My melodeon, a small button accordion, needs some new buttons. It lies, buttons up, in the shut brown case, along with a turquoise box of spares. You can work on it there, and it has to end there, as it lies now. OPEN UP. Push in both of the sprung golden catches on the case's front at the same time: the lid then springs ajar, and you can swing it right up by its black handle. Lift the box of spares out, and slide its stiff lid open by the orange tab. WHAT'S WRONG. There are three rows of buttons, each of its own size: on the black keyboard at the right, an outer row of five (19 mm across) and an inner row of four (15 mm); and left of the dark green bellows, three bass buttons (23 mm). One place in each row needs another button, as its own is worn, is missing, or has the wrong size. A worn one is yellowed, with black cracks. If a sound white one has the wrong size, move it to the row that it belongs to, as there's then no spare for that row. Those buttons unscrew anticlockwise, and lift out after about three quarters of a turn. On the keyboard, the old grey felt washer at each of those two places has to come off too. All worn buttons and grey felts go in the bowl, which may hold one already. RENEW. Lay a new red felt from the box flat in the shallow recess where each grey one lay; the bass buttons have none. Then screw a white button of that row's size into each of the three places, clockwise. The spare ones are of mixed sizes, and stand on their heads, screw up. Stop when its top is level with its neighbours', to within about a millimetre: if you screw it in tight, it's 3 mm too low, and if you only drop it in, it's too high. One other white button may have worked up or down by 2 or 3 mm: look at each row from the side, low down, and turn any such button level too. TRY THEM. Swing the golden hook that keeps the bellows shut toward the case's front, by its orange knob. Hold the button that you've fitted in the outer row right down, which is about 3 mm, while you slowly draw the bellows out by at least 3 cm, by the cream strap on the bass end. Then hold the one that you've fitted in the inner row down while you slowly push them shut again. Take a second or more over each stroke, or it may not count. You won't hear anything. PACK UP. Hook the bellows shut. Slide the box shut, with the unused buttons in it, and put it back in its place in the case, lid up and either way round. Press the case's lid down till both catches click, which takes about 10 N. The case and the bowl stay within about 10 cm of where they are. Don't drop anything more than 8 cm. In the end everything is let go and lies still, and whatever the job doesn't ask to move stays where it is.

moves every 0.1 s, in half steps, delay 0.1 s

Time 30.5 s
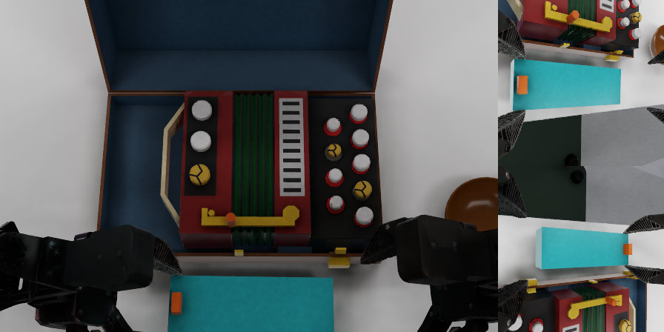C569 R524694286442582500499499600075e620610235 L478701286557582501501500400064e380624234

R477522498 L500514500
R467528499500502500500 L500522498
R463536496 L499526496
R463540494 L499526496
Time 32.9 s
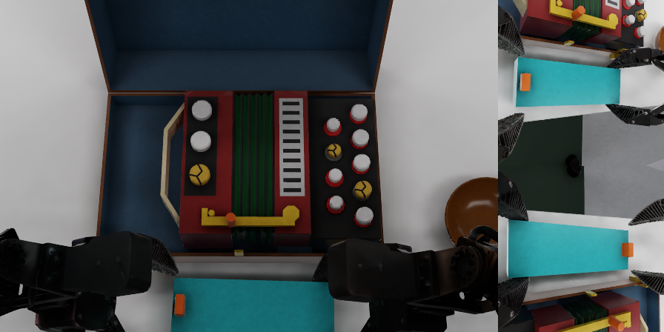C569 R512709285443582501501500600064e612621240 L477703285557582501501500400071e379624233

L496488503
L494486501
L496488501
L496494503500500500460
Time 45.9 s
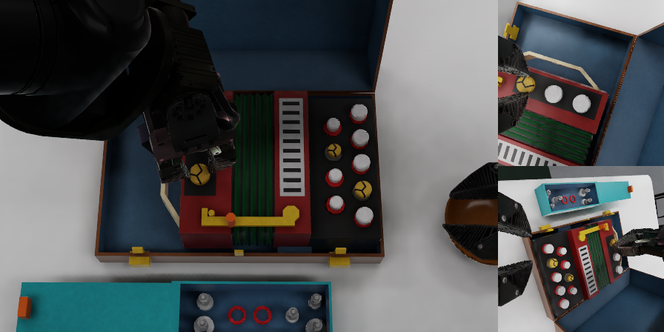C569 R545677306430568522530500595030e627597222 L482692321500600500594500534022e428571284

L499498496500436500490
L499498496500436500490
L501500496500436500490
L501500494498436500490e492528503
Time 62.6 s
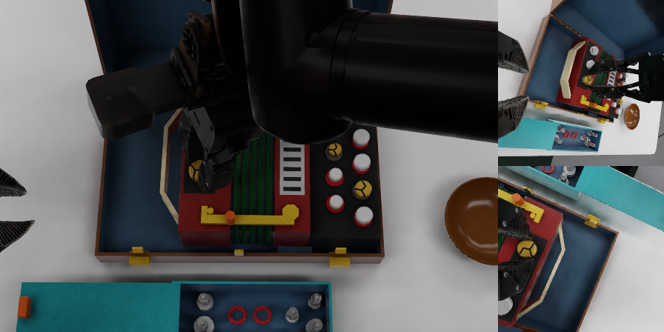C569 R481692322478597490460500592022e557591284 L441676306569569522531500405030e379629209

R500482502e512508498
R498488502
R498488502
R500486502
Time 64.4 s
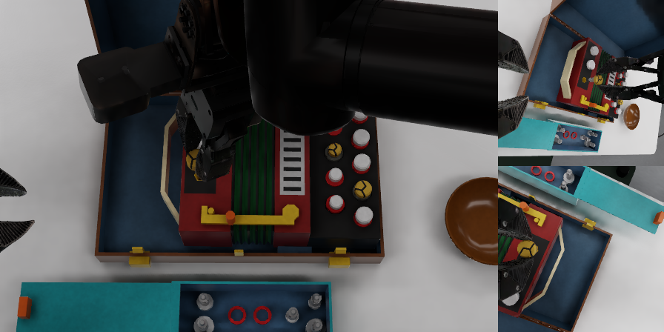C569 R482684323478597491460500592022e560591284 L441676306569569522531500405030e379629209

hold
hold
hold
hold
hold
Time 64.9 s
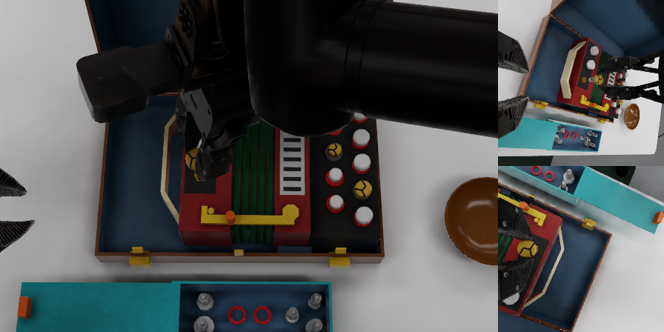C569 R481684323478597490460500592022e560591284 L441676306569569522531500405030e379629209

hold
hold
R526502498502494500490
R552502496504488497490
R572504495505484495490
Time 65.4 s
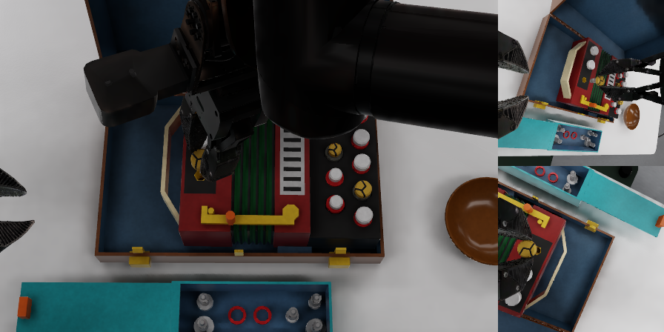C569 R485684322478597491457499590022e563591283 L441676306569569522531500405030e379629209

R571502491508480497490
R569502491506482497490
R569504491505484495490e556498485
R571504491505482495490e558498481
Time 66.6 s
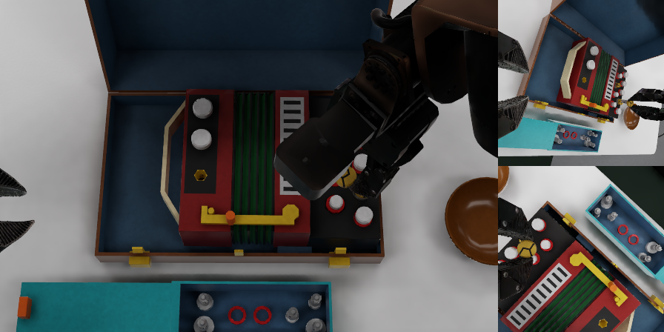C569 R522686318488599495430495571022e592585274 L441676306569569522531500405030e379629209

R580508491503484493490
R547504492502490498490e531508479
R548506494502490498490e531510477
R555508491504484497490
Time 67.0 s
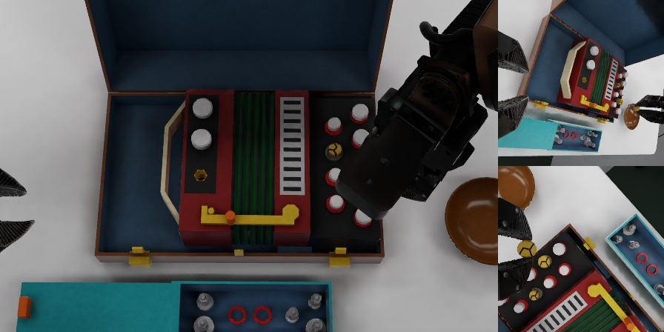C569 R535687317491600496422496562022e600585268 L441676306569569522531500405030e379629209

R573510490503482495490
R547506492502488498490
R548506496502490498490
R560508496503484495490
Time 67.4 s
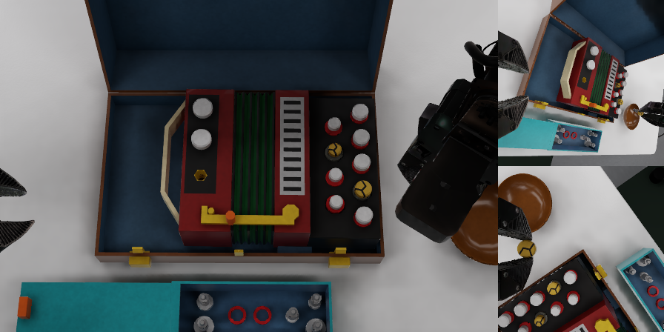C569 R545689315494600497416496554022e605585264 L441676306569569522531500405030e379629209

R576512494503484493490
R546508497501490496490
R538514498502492498490e514512486
R538518498502488498490e514514486
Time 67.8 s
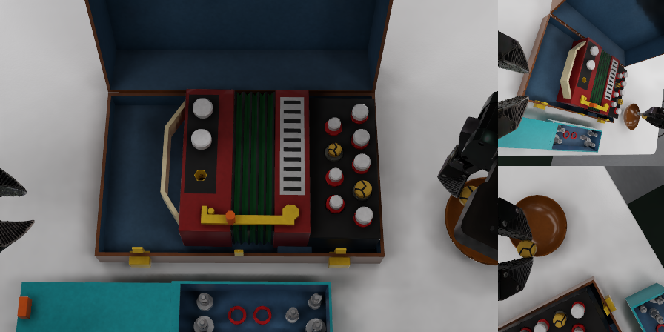C569 R557691314498600499410498544022e609585260 L441676306569569522531500405030e379629209

R542520495500492498490
R530514499502492498490
R526512498502494498490
R521512495500496498490
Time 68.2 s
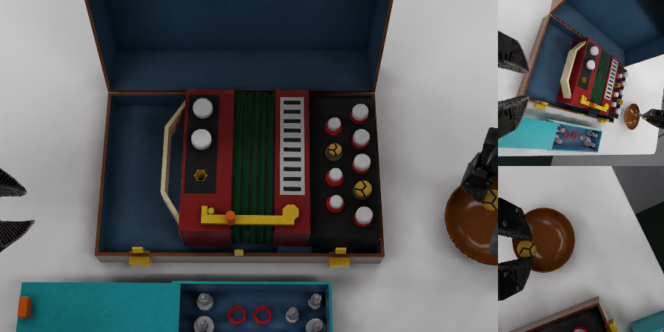C569 R563694314499600500408499539022e611587259 L441676306569569522531500405030e379629209

R520510497500496498490
R510512498
R504514499
R502512498
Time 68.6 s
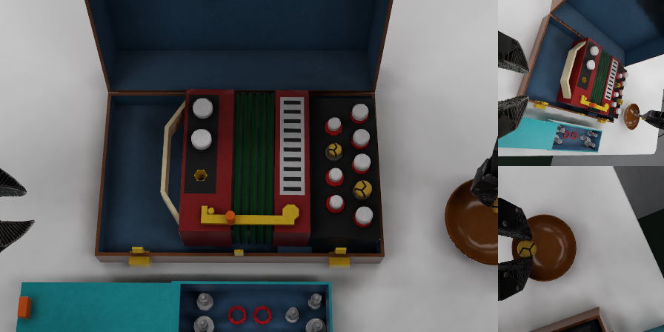C569 R565696313500600500407500537022e611587258 L441676306569569522531500405030e379629209

R502512500
R502514502
R502510500
R502506500
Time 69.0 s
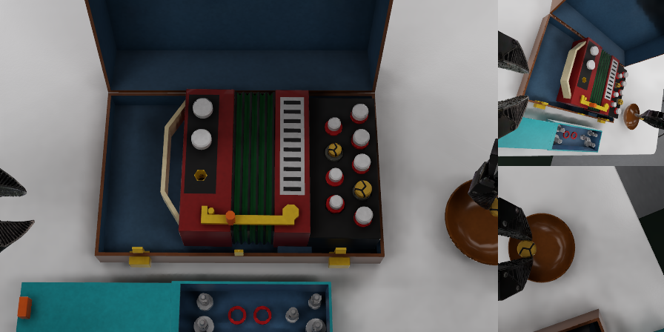C569 R566698313500600500407500537022e611588259 L441676306569569522531500405030e379629209

hold
hold
R502502500500500500514
R502502500500500500508
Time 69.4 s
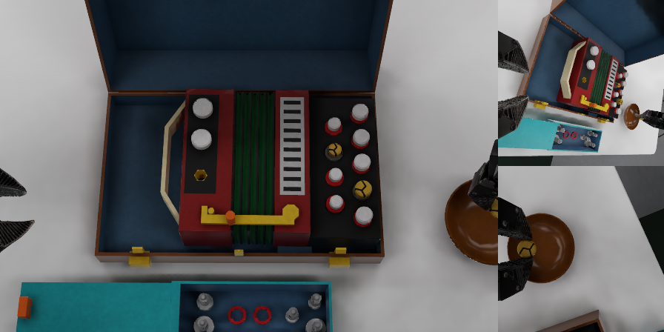C569 R566698313500600500407500537023e611588259 L441676306569569522531500405030e379629209

R500500500500500500506
hold
hold
hold
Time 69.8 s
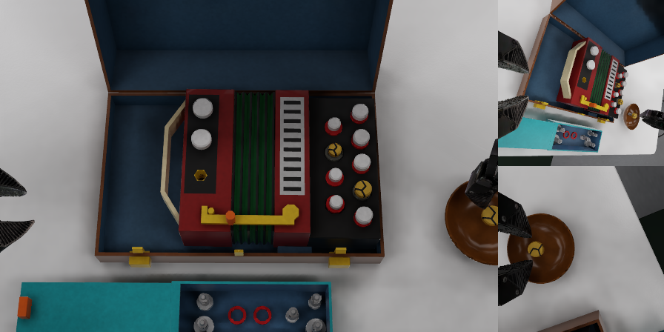C569 R566698313500600500407500537029e611588259 L441676306569569522531500405030e379629209

R493492497500500502488 L514482502502508486509
R485482494500498502488 L527464502502516471509
R464484488501494504490 L533462507501516467507
R445490483501492506500 L538466510503514467500
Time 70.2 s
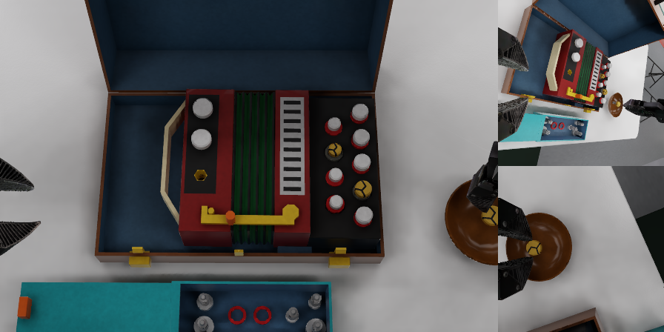C569 R564697312500600500407500536020e611588258 L445672306579559516523496403036e381631210

R431496477499490508500 L538474508503512469500
R427496473499490508500 L534480509504510473500
R433496474499490506500 L532482507502510477500
R431498473499490506500 L531484505503508479500
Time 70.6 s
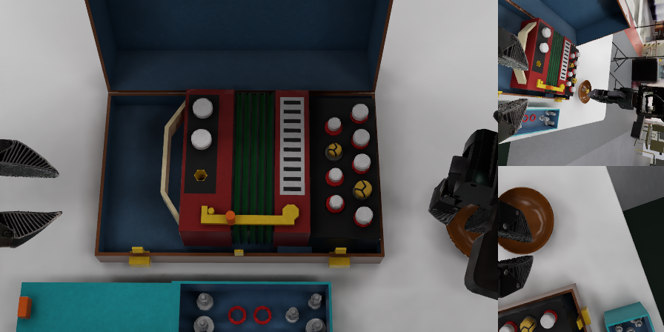C569 R550696307494600500405495529018e609588260 L453666307592539509512495401037e386638215

R429498473501488508500e491520509 L532484507503508479500
R427498471501488508500e489522508 L531486505502508477500
R452498479499494506500 L519490505504504485500
R450498480499492506500 L513496504503502491495
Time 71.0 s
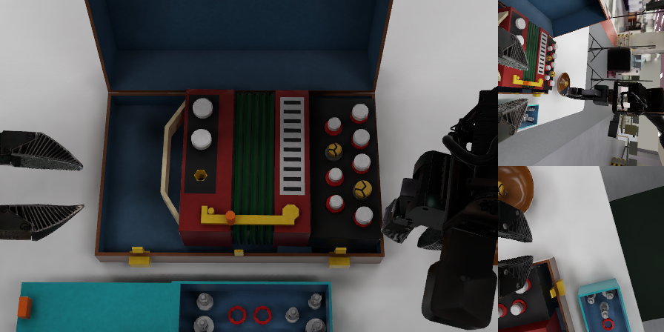C569 R539696303490600500403491524018e607591262 L458664307596527505507495400037e391642218

R440498477501492506500 L511494502501502492495
R425498472501488508500 L512494502501504492500
R450498480501492506500 L508496501
R452498481501492504500 L512494502503502491500
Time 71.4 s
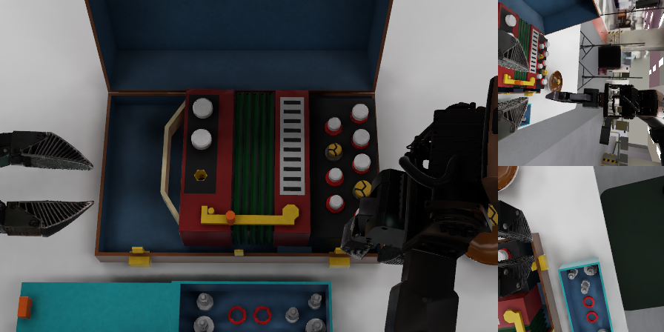C569 R527696299486599499403487518018e604592265 L461663308598522504505496400034e393644219

R440500477501492506500 L517492503502504488500
R427498471501488508500e476526516 L521492503502504486500
R452498479501492506500e487522508 L513492504502502489500
R450500480501494506500 L512496502501502492500
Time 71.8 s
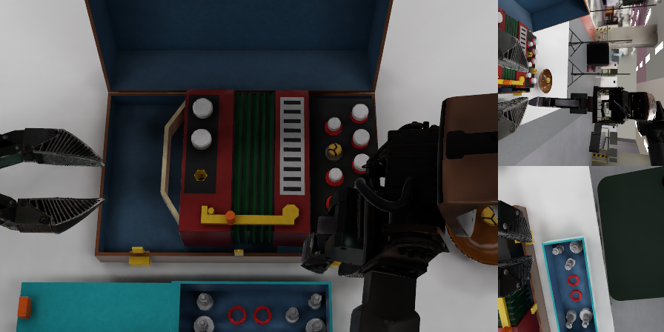C569 R516696295483599499402483512018e600595268 L464662308599514502502497400033e396646221

R440500477501492506500 L512496502501502492500e502500510
R426500469499488508500 L516496501502502489500e502500510
R452500481501492506500 L508500501501502494500
R452500481501494506500 L507498503501502496500
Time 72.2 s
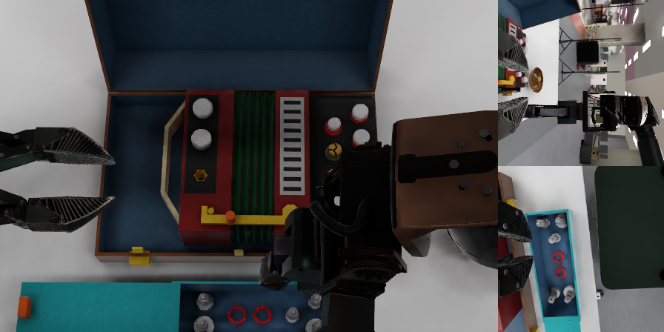C569 R504696290479598499402479506018e594598271 L466661308600507500501498400033e398647222

R440502477501492506500 L509496503501502494500
R430502471501490508500 L511496502501502492500
R452500481501494506500e479524505 L508498501
R463504484501494504500e482524503 L506496501
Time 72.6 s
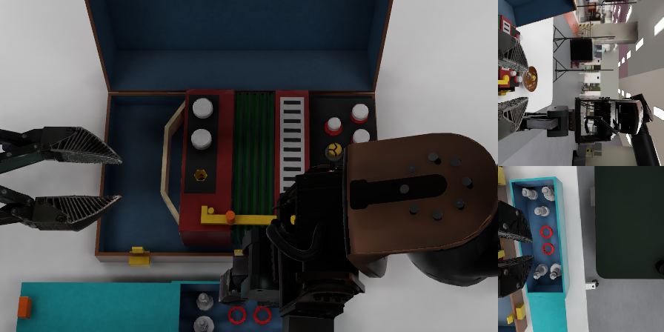C569 R494697286475597499403475501018e588601274 L468661308600503499499499400033e400648223

R463506486501494504500 L504496501502500498500
R466506487501494504500 L504496501501502496500
R472504492 L504498501e493494507
R479504493502498502500 L504498501e489490506
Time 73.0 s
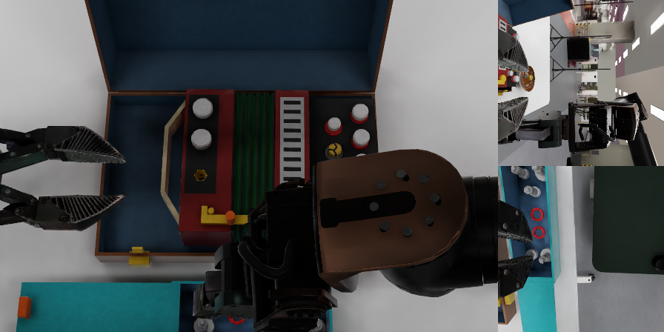C569 R487698284473596498404473498018e585604275 L469660308600501499499499400033e400648224

R483504495
R485504492500498502500 L500500500500500498500
R485504492 L500498502
R487504496500498502500
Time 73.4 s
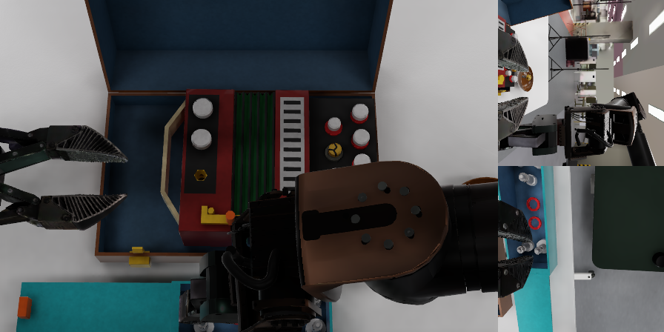C569 R484699283472596499404472496018e583605275 L469660308600501499499499400033e399648224

R487504496 L502498502
R493502497
R497502496
hold
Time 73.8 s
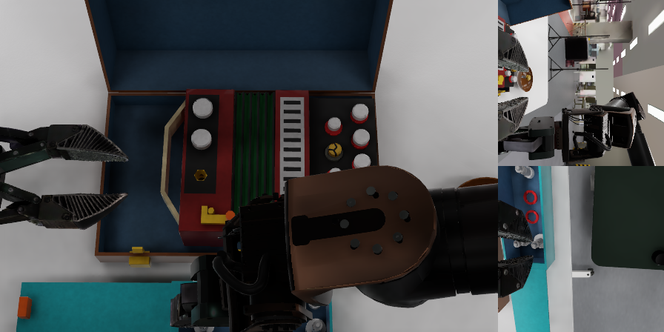C569 R482699282471596499404471495018e581606276 L469660308600501499499499400033e399648224

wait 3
R500504500500498502500
R500508500
R502518502
R502520502
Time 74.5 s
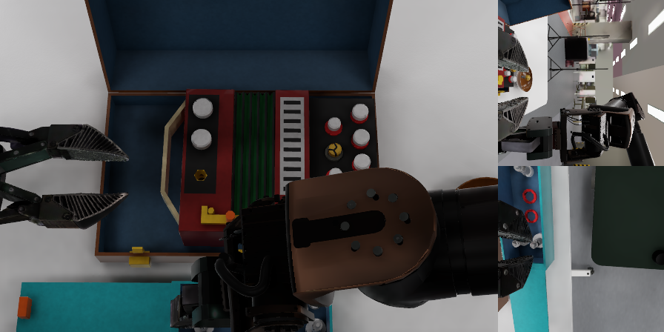C569 R482700282470596499405470495018e581607276 L469660309600500499499499400033e399648224

R502518498
R500516498
R500516500
R500516500
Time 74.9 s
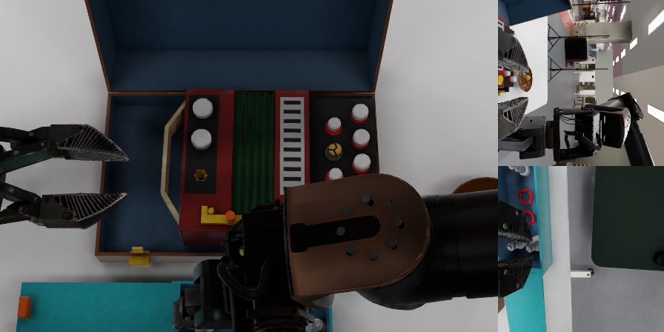C569 R482704283470596499405470495018e581608275 L469660309600500499499499400033e399648224

R500512500
R500510498
R500506500500498500482
R500502498500498500482
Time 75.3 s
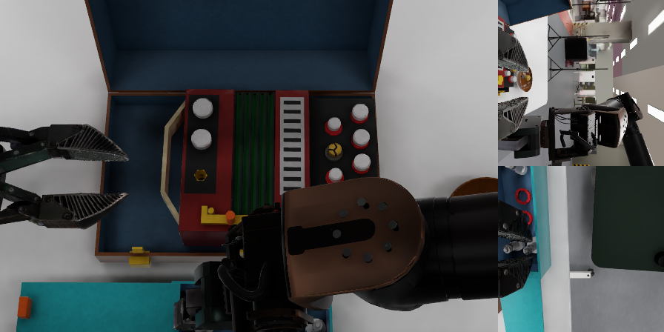C569 R483706283471596499405470494015e580609275 L469660309600500499499499400033e399648224

R500500500500500500487
R500502500500500500488
R500502500500500500488
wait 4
R500486500
R500470500
R498448502
